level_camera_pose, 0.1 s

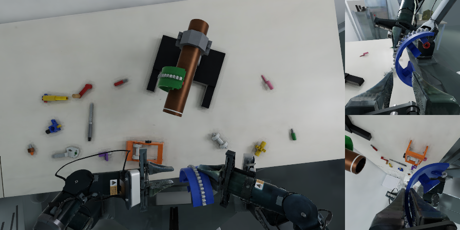R 80 501 -146, -83 52 20, -1 35 -94, 9. L -16 493 -159, 96 28 3, 2 2 -100, 35. Camera 696, -1 100 2, 100 1 0
R520625214417552520499535406009 L496623210596528503502502400035

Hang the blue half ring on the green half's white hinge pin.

R518627211416551517496527404000 L496623210596528503502502400034
